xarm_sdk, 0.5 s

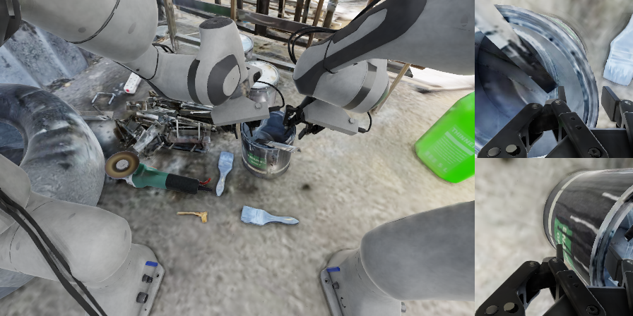R 388 -156 142, 3 30 -95, 8 95 30, 48. L 386 1 139, 0 -18 -98, -7 98 -18, 44. Camera -97 4 701, 57 2 -82, 3 -100 -1
right.set_servo_cartesian([388.1, -155.5, 141.6, 162.5, 0.2, 175.1])
right.set_gripper_position(466)
left.set_servo_cartesian([386.2, 1.3, 138.6, -169.8, -0.9, -176.1])
left.set_gripper_position(426)

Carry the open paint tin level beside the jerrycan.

right.set_servo_cartesian([386.9, -154.6, 142.0, 162.5, 0.2, 175.1])
right.set_gripper_position(0)
left.set_servo_cartesian([384.5, 3.6, 139.5, -170.1, -0.6, -175.1])
left.set_gripper_position(0)
